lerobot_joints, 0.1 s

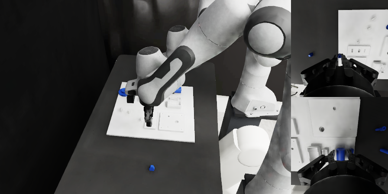R joints -1 7 -6 -161 3 168 -58, 365 -295 34, 0 0 -100, 5 -100 0, 44. L joints -12 12 -14 -137 7 146 -79, 443 25 98, -2 2 -100, 4 -100 -2, 12. Camera 345 798 880, 11 -76 -64, -99 -15 0
{"right_j1.pos": -0.5, "right_j2.pos": 7.1, "right_j3.pos": -6.0, "right_j4.pos": -161.0, "right_j5.pos": 3.5, "right_j6.pos": 167.8, "right_j7.pos": -57.7, "right_grip.pos": 52, "left_j1.pos": -12.4, "left_j2.pos": 11.9, "left_j3.pos": -14.3, "left_j4.pos": -136.5, "left_j5.pos": 6.6, "left_j6.pos": 146.2, "left_j7.pos": -79.4, "left_grip.pos": 14}

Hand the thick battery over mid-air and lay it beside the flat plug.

{"right_j1.pos": -0.5, "right_j2.pos": 6.5, "right_j3.pos": -6.1, "right_j4.pos": -161.3, "right_j5.pos": 3.4, "right_j6.pos": 167.6, "right_j7.pos": -57.6, "right_grip.pos": 52, "left_j1.pos": -9.6, "left_j2.pos": 7.0, "left_j3.pos": -13.8, "left_j4.pos": -143.5, "left_j5.pos": 3.6, "left_j6.pos": 150.2, "left_j7.pos": -73.4, "left_grip.pos": 0}
